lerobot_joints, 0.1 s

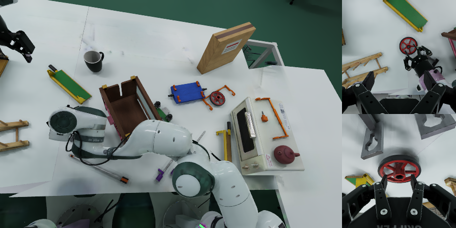R joints 30 67 49 -59 -73 134 -130, 508 354 46, 43 36 -83, -62 78 1, 52. L joints 2 3 -5 -86 1 85 3, 550 406 367, -5 2 -100, -2 -100 -2, 88. Camera 150 11 868, 43 -18 -89, -2 -98 19
{"right_j1.pos": 29.8, "right_j2.pos": 67.3, "right_j3.pos": 49.1, "right_j4.pos": -58.6, "right_j5.pos": -73.0, "right_j6.pos": 134.1, "right_j7.pos": -130.0, "right_grip.pos": 59, "left_j1.pos": 2.4, "left_j2.pos": 2.7, "left_j3.pos": -4.8, "left_j4.pos": -86.1, "left_j5.pos": 1.0, "left_j6.pos": 85.5, "left_j7.pos": 2.7, "left_grip.pos": 100}

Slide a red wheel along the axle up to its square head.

{"right_j1.pos": 32.1, "right_j2.pos": 69.8, "right_j3.pos": 48.2, "right_j4.pos": -54.0, "right_j5.pos": -73.6, "right_j6.pos": 133.7, "right_j7.pos": -131.0, "right_grip.pos": 60, "left_j1.pos": 2.4, "left_j2.pos": 2.7, "left_j3.pos": -4.8, "left_j4.pos": -86.1, "left_j5.pos": 1.0, "left_j6.pos": 85.5, "left_j7.pos": 2.7, "left_grip.pos": 100}
